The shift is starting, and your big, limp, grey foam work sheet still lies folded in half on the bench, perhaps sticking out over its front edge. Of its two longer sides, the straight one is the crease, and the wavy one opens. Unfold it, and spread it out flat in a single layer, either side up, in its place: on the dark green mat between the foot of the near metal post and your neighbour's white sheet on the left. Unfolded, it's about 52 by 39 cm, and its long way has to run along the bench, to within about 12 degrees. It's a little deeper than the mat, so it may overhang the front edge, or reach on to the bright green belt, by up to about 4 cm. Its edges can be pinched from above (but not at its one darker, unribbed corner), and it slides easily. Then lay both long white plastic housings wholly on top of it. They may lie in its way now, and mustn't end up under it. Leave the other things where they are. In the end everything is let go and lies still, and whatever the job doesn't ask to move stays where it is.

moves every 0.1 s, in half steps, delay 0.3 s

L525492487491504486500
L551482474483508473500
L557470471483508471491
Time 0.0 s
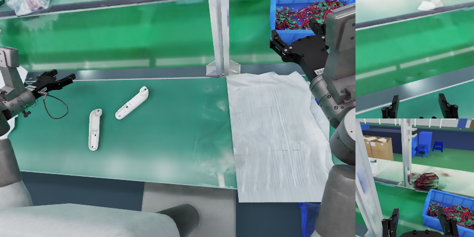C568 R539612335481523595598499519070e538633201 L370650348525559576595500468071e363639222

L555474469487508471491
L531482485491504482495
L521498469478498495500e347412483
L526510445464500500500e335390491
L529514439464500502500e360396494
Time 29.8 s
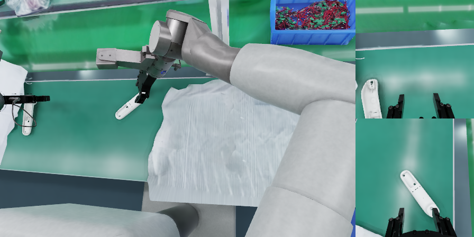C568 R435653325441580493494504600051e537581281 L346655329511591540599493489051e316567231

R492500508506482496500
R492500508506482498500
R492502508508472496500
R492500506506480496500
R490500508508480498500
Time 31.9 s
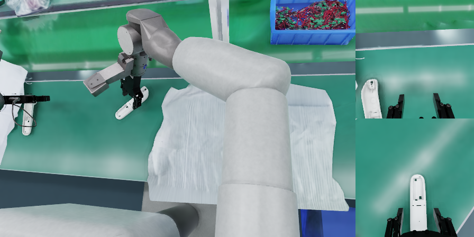C568 R424666323456587475440493580054e510582289 L346655329511591540599493489051e316567231

R498518496
R498516496
R496516496
R496512498
R498506498
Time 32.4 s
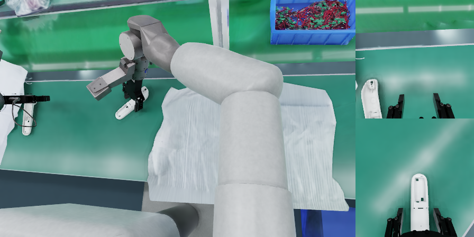C568 R423670323457587475440493579054e508585288 L346655329511591540599493489051e316567231

hold
hold
hold
R500502500500498502460
R500502500500498502460
R500500500498500500460
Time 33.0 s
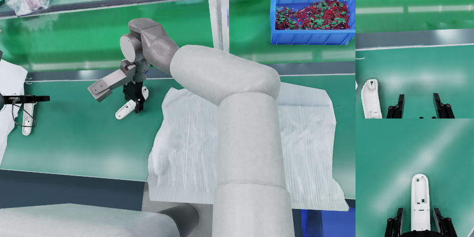C568 R423672323457587475440493579054e507586288 L346655329511591540599493489051e316567231

R500500500498500500468
R500500500500500500468
R500500500500500500468
hold
hold
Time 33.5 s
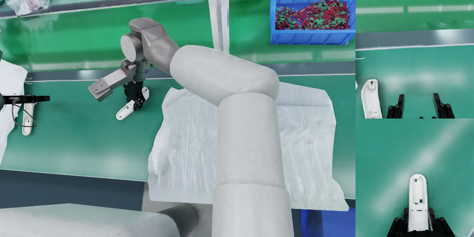C568 R423672323457586474439493579033e507586288 L346655329511591540599493489051e316567231

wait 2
R510474492500504500490 L530502497
R521450485500508500490 L560502493500498498500
R527434487502510502490 L582502492500500494500
R518454493502506502490 L552500496
R529472485502508500490 L552500496500500496500
R547480474500514500490 L562500495500496496500
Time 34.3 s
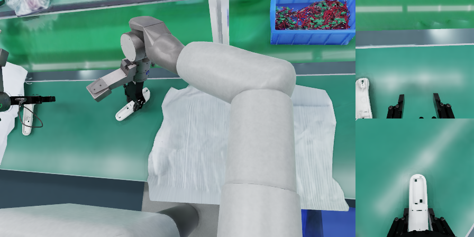C568 R426666320456587476443494582033e514583288 L353656328510591539599493491051e316569232

R559480469500516502490 L580502494502498494500
R539486480500510500490 L552500496
R539490478500508500490 L554502494500500496500
R551490474502514500490 L564502493
R565492469500518500490 L582502492500500494500
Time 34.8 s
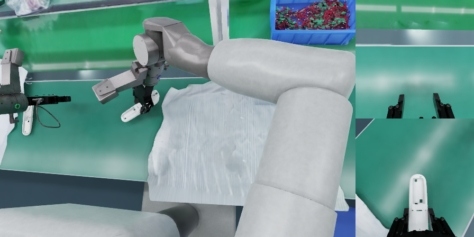C568 R436660315454587481451493587033e530578284 L367656326513591540599489493051e317574237

R541492478500510502490e553506470 L554500496
R541494480500508500490e549508468 L552500494
R551494474500512500490 L564500493500498498500
R563494473500516502490 L582500490498498494500
R543494484500510502490 L554500494
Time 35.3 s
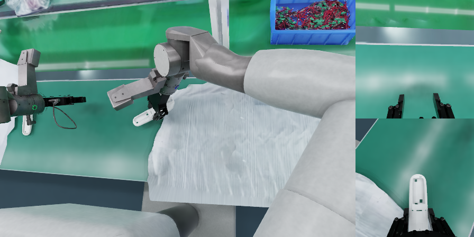C568 R447659309452587486461493592033e545576277 L381657325514591540599487495051e319581243

R543496486500508500490 L554500494e519542527
R555494483502510500490 L564502493500498500500e528552537
R569496483502514500490 L583504486498498496500
R546496490500510500490 L554502490
R544496490500508500490 L554498494
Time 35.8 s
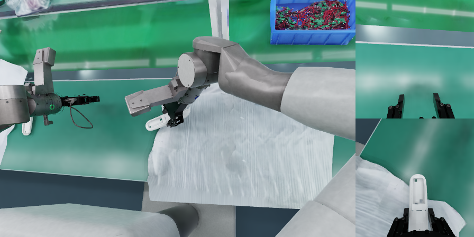C568 R460658303450586490470493595033e557576267 L395657324514591540599486498051e323590251

R557494487502508500490 L562500493500498500500
R570496489500510500490e541506432 L580500490500498498500
R544496494500506500490e524508455 L552500494e528504543
R544498492500508500490 L550498496
R557496487500508500490 L560500495500498502500
